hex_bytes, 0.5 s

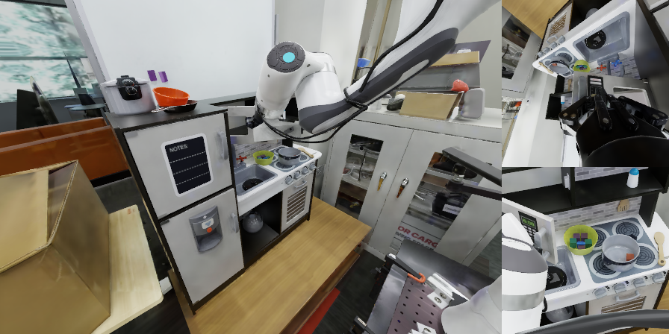R 30 203 662, -11 65 75, -99 0 -14, 10. Camera 479, -3 48 88, 100 5 0

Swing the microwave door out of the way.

5C8734A886C886E6EDE2E
